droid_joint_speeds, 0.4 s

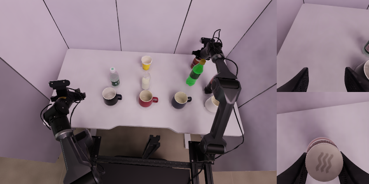R joints -4 132 -114 -6 49 7, 572 -342 127, 47 -8 -88, -15 -99 0, 36. L joints 34 37 -31 -25 44 32, 210 367 243, 73 15 -66, 19 -98 -1, 49. Camera -125 46 925, 46 0 -89, 5 -100 2

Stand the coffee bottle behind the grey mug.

[0.01, 0.00, 0.01, -0.01, 0.00, 0.01, 1.00, 0.00, 0.00, 0.00, 0.00, 0.00, 0.00, 0.50]
